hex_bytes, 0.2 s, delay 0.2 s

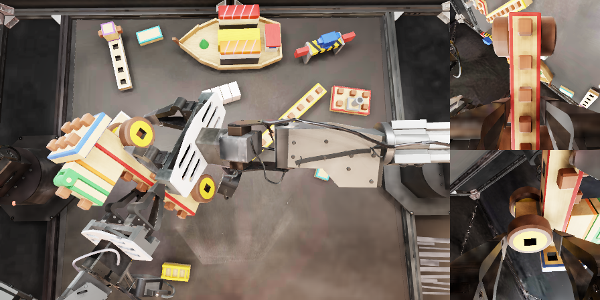R -123 408 75, -88 45 13, -34 -40 -85, 51. L -119 464 -2, 43 55 72, -76 64 -3, 31. Camera 697, 0 99 13, 100 0 0

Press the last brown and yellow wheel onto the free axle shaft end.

7FB7FC8087FE80580A0007FD8068007F97FD7F8FFF
